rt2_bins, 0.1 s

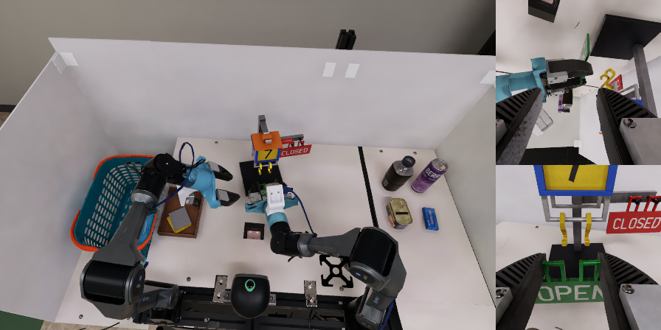R 354 -1 130, 94 22 -27, 22 -98 -1, 56. L 286 109 216, 26 -65 -71, 93 38 -1, 60. Camera -142 44 952, 57 2 -82, 6 -100 1

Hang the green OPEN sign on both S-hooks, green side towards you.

0 130 129 127 128 128 128 213 128 128 128 128 128 128 97
